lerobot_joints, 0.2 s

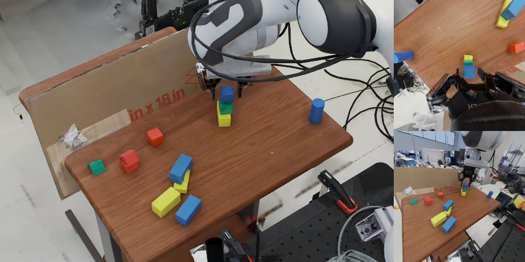R joints -6 42 0 -100 0 145 19, 653 -65 74, -1 0 -100, 41 91 0, 59. Camera -157 516 1095, 56 -34 -76, -53 -85 0
{"j1.pos": -5.9, "j2.pos": 42.4, "j3.pos": 0.2, "j4.pos": -100.5, "j5.pos": 0.0, "j6.pos": 144.6, "j7.pos": 19.0, "grip.pos": 67}

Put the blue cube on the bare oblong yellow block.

{"j1.pos": -5.9, "j2.pos": 42.1, "j3.pos": 0.2, "j4.pos": -100.8, "j5.pos": 0.0, "j6.pos": 144.7, "j7.pos": 19.0, "grip.pos": 20}
